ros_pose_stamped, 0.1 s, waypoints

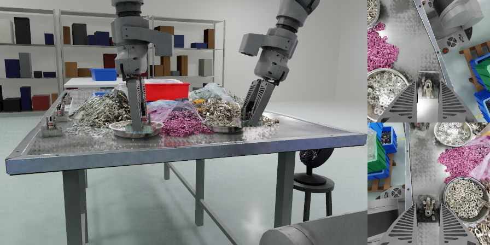R 472 25 53, 6 36 -93, 98 -18 0, 55. L 494 313 55, -4 -7 -100, -90 43 0, 54. Camera -236 492 187, 91 -36 -17, -37 -93 0
right_pose: {position: {x: 0.4718, y: 0.0246, z: 0.0530}, orientation: {x: -0.755, y: -0.628, z: -0.144, w: 0.122}}
right_gripper: {position: 0.0548}
left_pose: {position: {x: 0.4938, y: 0.3132, z: 0.0554}, orientation: {x: 0.533, y: -0.845, z: 0.019, w: 0.034}}
left_gripper: {position: 0.0535}

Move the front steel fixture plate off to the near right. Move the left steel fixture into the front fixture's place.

right_pose: {position: {x: 0.4817, y: -0.0223, z: 0.0624}, orientation: {x: -0.755, y: -0.626, z: -0.149, w: 0.121}}
right_gripper: {position: 0.0133}
left_pose: {position: {x: 0.4966, y: 0.2783, z: 0.0539}, orientation: {x: 0.561, y: -0.827, z: 0.021, w: 0.033}}
left_gripper: {position: 0.0125}
